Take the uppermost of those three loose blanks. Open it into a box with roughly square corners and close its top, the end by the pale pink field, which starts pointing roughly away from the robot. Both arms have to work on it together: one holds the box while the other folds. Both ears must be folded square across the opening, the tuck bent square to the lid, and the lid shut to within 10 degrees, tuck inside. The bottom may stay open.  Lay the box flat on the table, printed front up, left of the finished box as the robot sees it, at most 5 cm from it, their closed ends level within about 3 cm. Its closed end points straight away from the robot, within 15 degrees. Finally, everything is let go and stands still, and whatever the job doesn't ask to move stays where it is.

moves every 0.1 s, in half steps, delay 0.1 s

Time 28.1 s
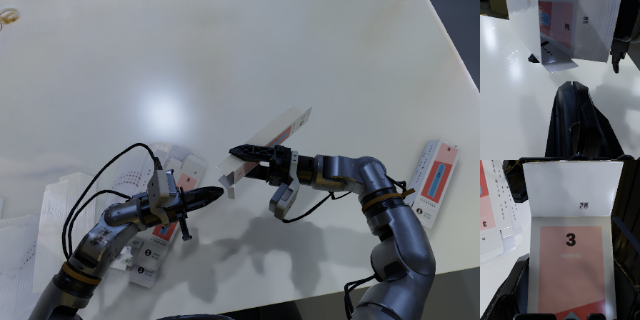C566 R494627311401503516499401513049e558617268 L492635300593504537537488408000e428634243

L504478513499490504500
L503476510
L503478508
L503486506
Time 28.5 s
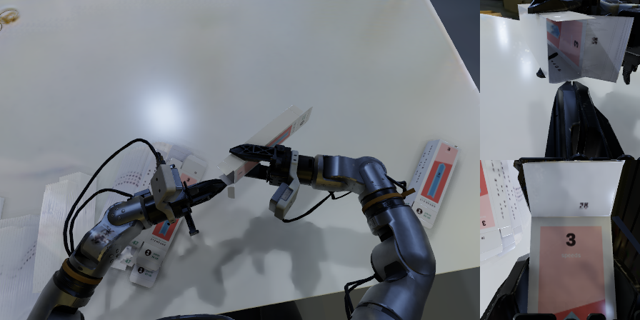C566 R494627311401503516499401512049e558617268 L493632302591507540541488409000e428634244

L503490506
L503492506
L503494506
L501498506
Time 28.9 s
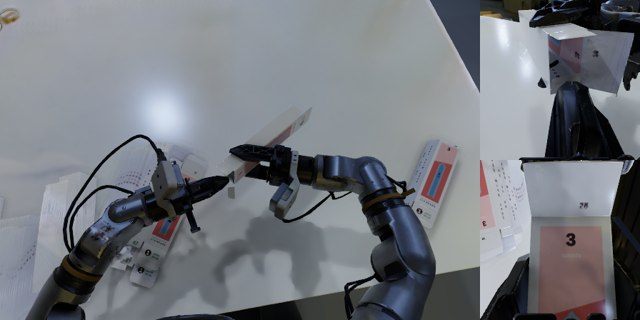C566 R494627311401503516499401513049e558617268 L494630303591506540541489409000e428633245

L499502506
L499502506
L499502506
L491494495500494502500
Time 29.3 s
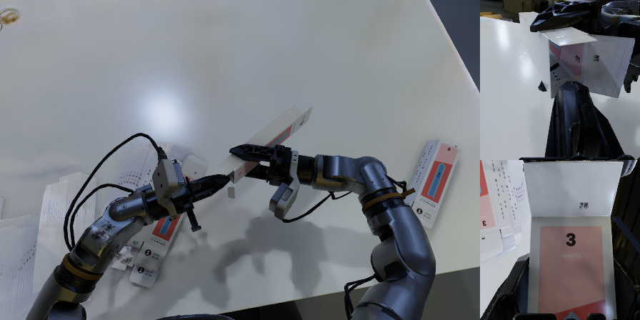C566 R494627311401503516499401512049e558617268 L494630303591506540541489409000e428633245

L480486485500488502500
L472468480500480502500
L474456482500474502500
L485448492500474502500
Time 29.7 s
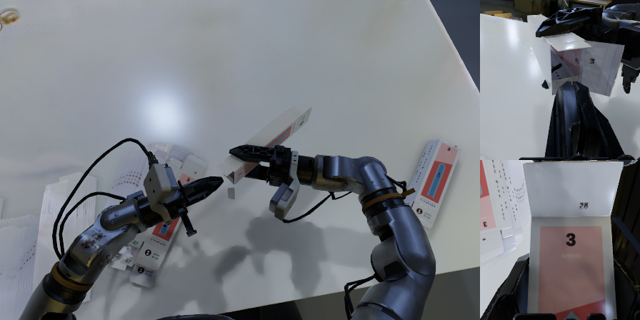C566 R494627311401503516499401513049e558617268 L490625301587508550550489414000e426632243

L496448499500476502500
L507462509500482502500
L512474516498488502500
L512494516498494502500
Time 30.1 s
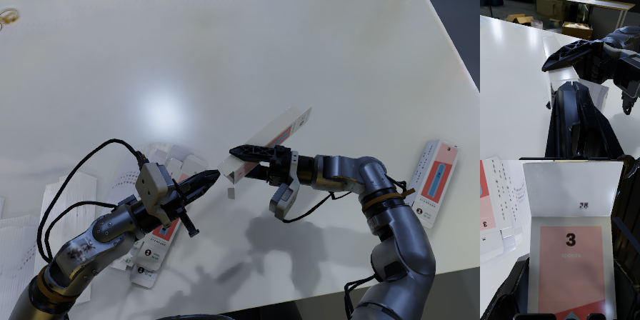C566 R494627311401503516499401513049e558617268 L491617302580507559559491420000e425630244

L512510514
L505530511
L501536508
L499534506
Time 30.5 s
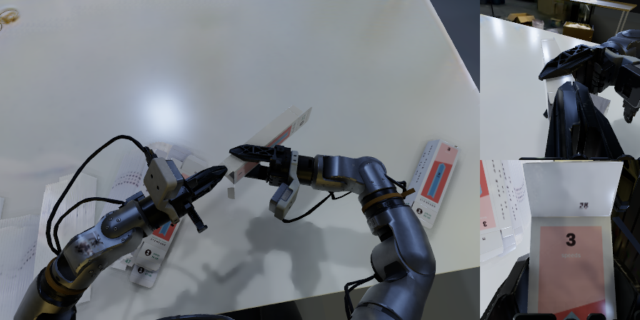C566 R494627311401503516499401513049e558617268 L493619303580508559560490421000e426631246

L501528504
L503522506
L503518506
L501516506
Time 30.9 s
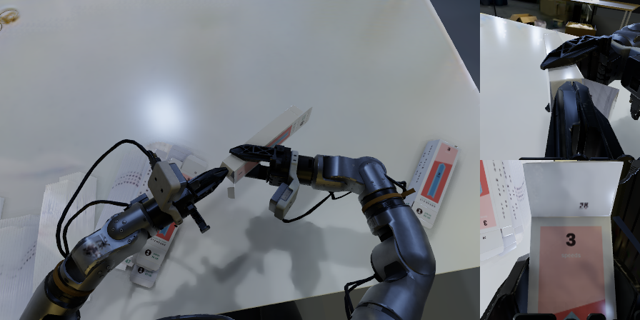C566 R494627311401504516498401513049e558617268 L494621304580507560560490421000e427632245

L501514506
L501512506
L501508504
L501508504
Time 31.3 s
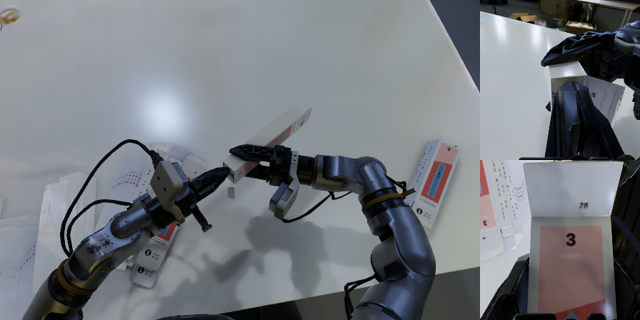C566 R494627311401503516499401513049e558617268 L494622304580508560560490421000e428633245

L502508502
L482510487
L464512471
L460510454e476502436
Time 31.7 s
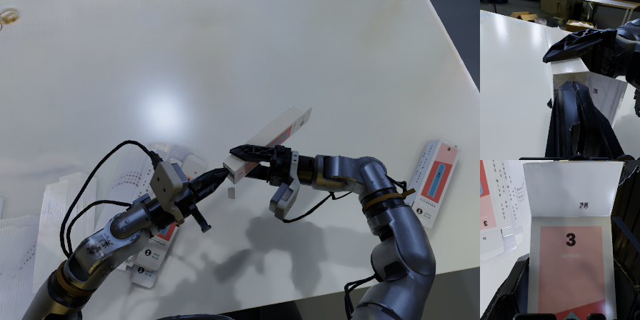C566 R494627311401503515499401513049e558617268 L491625303579511560561490422000e427633242

R501500504 L474498450e484504439
R501500504 L485496460
R501500504 L502498472
L515496480
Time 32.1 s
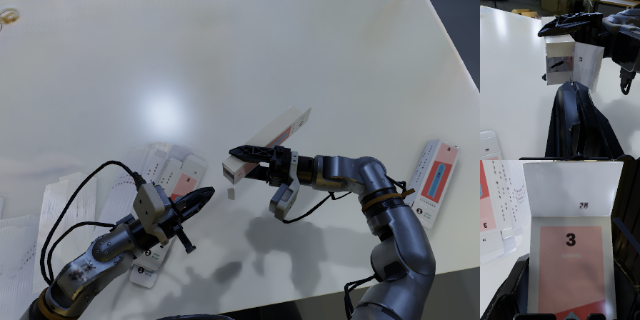C566 R494627311401503515499401513049e558617268 L488625295580509560560490421000e424633235

L521502483
L518508484
L516510486
L512510487
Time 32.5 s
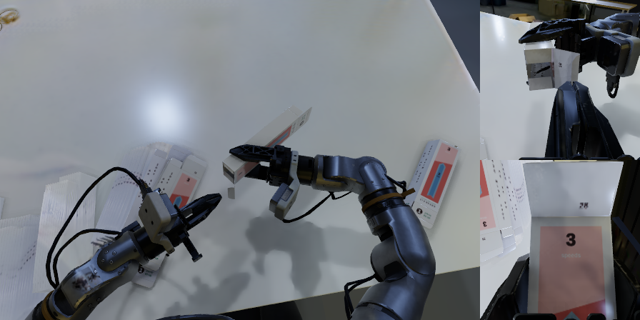C566 R494627311401503516499401513049e558617268 L492623293580507559559490420000e424634234

L512510487
L512510487
L509510491
L505510495
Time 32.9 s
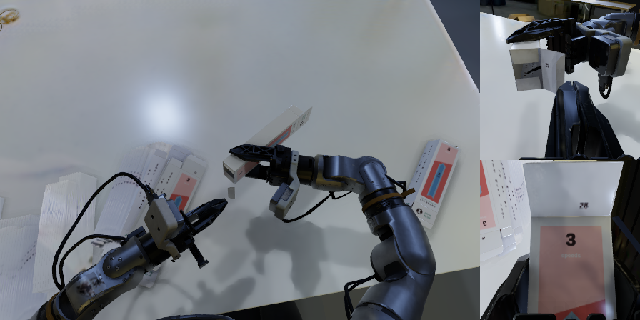C566 R494627311401503516499401513049e558617268 L494623291580507559559490420000e425634234

L500510498
L500510500
L500510500
L500510500
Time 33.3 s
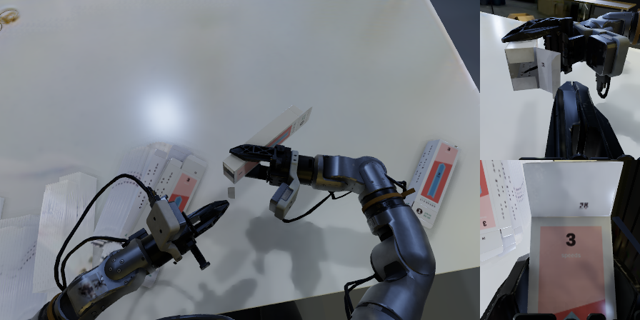C566 R494627311401503516499401513049e558617268 L494624290580507559559490420000e425635234

L498508500
L498504500
hold
hold
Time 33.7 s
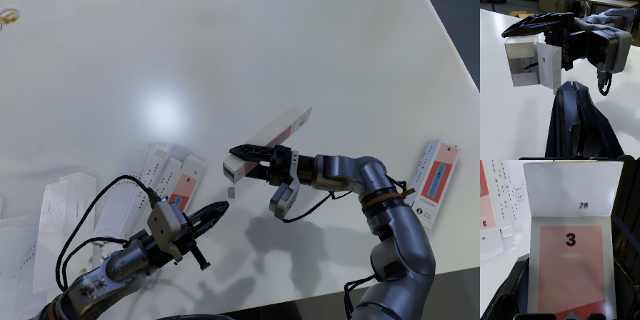C566 R494627311401503516499401513049e558617268 L494625290580508559560490421000e426635235

hold
L516500502
L532500502
L533502513
L524508519
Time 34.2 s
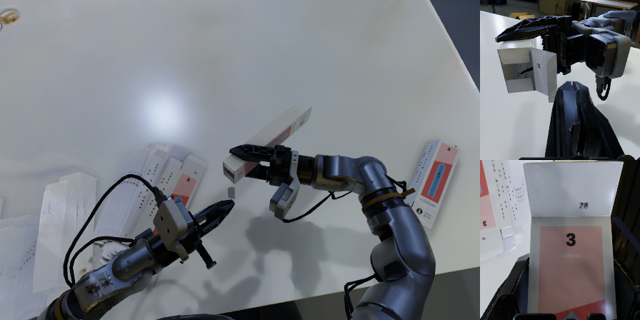C566 R494627311401503516499401513049e558617268 L498624291580507559560491420000e427636237

L500510530
L483508534
L473506533
L467498534
